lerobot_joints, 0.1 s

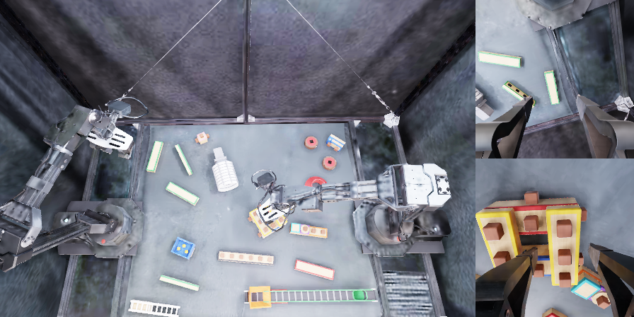R joints -7 11 22 -2 54 54, 45 -96 48, 3 4 -100, 51 -86 -2, 55. L joints 69 -29 27 0 91 -2, 189 402 236, 0 0 -100, 34 94 0, 56. Camera -188 18 1056, 40 2 -92, 0 -100 -2
{"right_j1.pos": -6.6, "right_j2.pos": 10.9, "right_j3.pos": 22.1, "right_j4.pos": -1.9, "right_j5.pos": 53.8, "right_j6.pos": 54.3, "right_grip.pos": 92, "left_j1.pos": 69.1, "left_j2.pos": -28.7, "left_j3.pos": 27.1, "left_j4.pos": 0.3, "left_j5.pos": 91.2, "left_j6.pos": -1.6, "left_grip.pos": 94}

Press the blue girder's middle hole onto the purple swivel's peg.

{"right_j1.pos": -6.4, "right_j2.pos": 7.3, "right_j3.pos": 18.4, "right_j4.pos": -1.5, "right_j5.pos": 60.3, "right_j6.pos": 50.8, "right_grip.pos": 94, "left_j1.pos": 69.1, "left_j2.pos": -28.7, "left_j3.pos": 27.1, "left_j4.pos": 0.3, "left_j5.pos": 91.2, "left_j6.pos": -1.6, "left_grip.pos": 95}
